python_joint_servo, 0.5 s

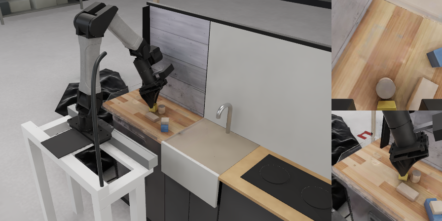R joints 4 98 52 -35 27 67, 295 -17 30, 18 -43 -88, -90 -43 2, 24. Camera -515 -940 714, 60 62 -50, 72 -69 0
arm.servo_j([0.078, 1.704, 0.908, -0.605, 0.466, 1.161])
arm.gripper.move(0.024)

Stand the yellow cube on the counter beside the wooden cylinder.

arm.servo_j([0.085, 1.697, 0.915, -0.622, 0.467, 1.169])
arm.gripper.move(0.055)
